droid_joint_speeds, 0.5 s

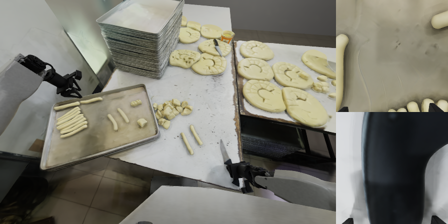R joints -27 -81 90 127 89 14 43, 234 -305 14, 25 4 -97, -18 98 -1, 53. L joints 26 72 -25 -79 1 21 82, 558 584 250, 11 -25 -96, -90 -43 0, 56. Torso joints -68. Base. Head 2 60. Camera 156 65 765, 50 2 -87, 4 -100 0

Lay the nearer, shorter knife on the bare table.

[-0.02, -0.07, -0.02, 0.12, -0.05, 0.04, 0.01, 0.38, 0.00, 0.00, 0.00, 0.00, 0.00, 0.00, 0.00, 0.37, 0.000, 0.000, 0.000, 0.000, 0.00, 0.00]
